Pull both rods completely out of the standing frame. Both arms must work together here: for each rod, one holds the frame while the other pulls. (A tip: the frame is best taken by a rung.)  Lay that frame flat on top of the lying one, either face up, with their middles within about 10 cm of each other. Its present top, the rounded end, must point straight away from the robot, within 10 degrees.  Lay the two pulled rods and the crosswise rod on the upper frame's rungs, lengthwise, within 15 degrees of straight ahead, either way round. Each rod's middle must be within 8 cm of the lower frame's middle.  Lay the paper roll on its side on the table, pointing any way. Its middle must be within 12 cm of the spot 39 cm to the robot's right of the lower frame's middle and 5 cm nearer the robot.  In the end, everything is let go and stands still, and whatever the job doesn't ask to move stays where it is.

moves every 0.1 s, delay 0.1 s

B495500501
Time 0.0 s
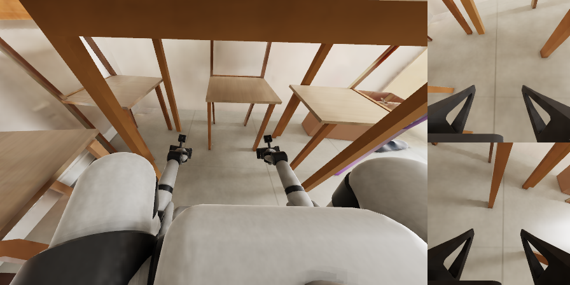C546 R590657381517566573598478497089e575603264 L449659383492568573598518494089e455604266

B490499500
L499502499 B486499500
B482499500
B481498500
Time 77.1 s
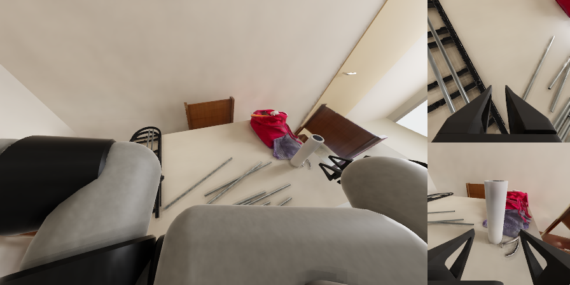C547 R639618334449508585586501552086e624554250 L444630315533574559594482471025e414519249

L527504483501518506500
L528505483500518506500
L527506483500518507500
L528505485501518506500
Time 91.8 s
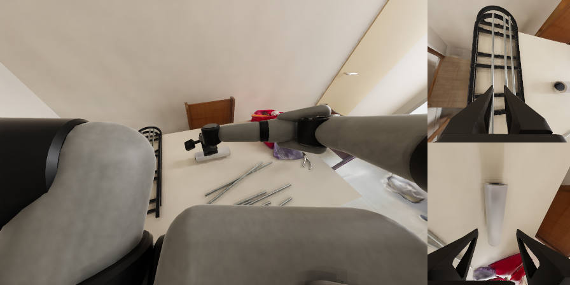C547 R497625355498595532472469591073e567547304 L399620333504576565592473527020e414517248

hold
hold
hold
hold
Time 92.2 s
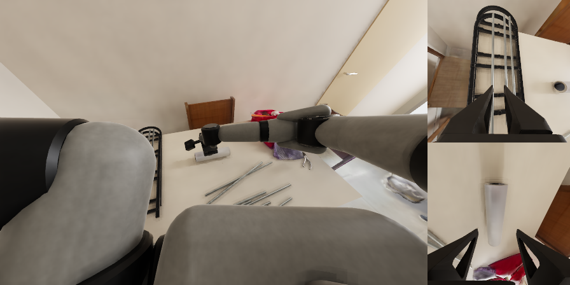C547 R497625355498595532472469591073e567547304 L399620333504576565592473527020e414517248

done
